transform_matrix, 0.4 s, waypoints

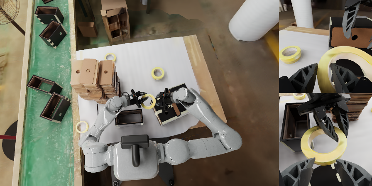R 338 -165 229, 14 61 -78, 99 -16 5, 40. L 389 -91 196, 31 -86 -41, -94 -35 1, 22. Camera 46 -18 1278, 32 -2 -95, -5 -100 0
right matrix: 0.090 0.986 0.137 0.338 0.778 -0.156 0.609 -0.165 0.622 0.051 -0.781 0.229; gripper: 0.040
left matrix: 0.148 -0.938 0.313 0.389 -0.382 -0.347 -0.857 -0.091 0.912 0.008 -0.409 0.196; gripper: 0.022

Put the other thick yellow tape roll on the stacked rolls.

right matrix: -0.012 0.998 0.065 0.308 0.792 -0.030 0.609 -0.165 0.610 0.059 -0.790 0.240; gripper: 0.045
left matrix: 0.123 -0.958 0.261 0.404 -0.406 -0.288 -0.867 -0.128 0.906 0.001 -0.424 0.197; gripper: 0.000
